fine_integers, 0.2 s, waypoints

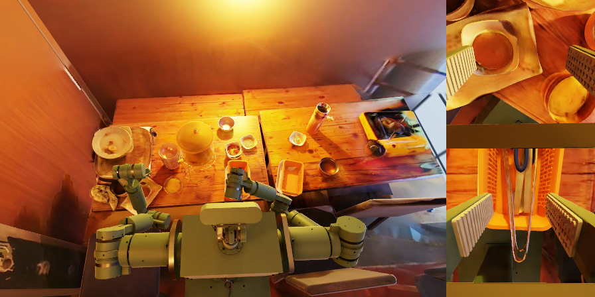R 352 -70 151, 23 -8 -97, 2 -100 8, 53. L 387 443 142, 27 2 -96, 63 -76 16, 85. Camera -119 22 1366, 49 -1 -87, -4 -100 -1
35176,-6961,15064,30408,373,3463,5327,38723,44294,14201,28481,10610,3975,8520

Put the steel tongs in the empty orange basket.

35534,-7201,12963,30380,246,3546,5586,38722,44294,14200,28482,10610,3975,8520
